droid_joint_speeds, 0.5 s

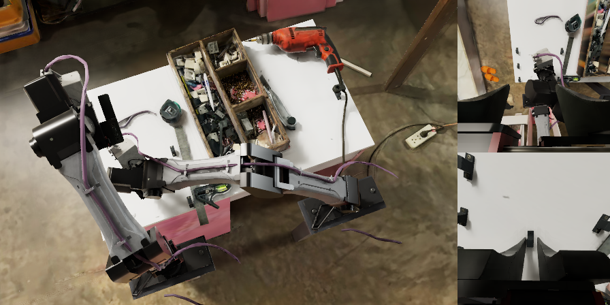R joints 69 143 120 -44 22 45, 233 251 18, 47 21 -86, 35 -94 -3, 20. L joints 11 86 110 -88 5 10, 271 296 314, 44 0 -90, 0 -100 0, 87. Camera -100 120 1151, 29 -10 -95, -33 -94 0

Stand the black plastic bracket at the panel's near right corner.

[0.00, 0.00, -0.01, 0.00, 0.01, 0.01, 1.00, 0.00, 0.00, 0.00, 0.00, 0.00, 0.00, 0.00]
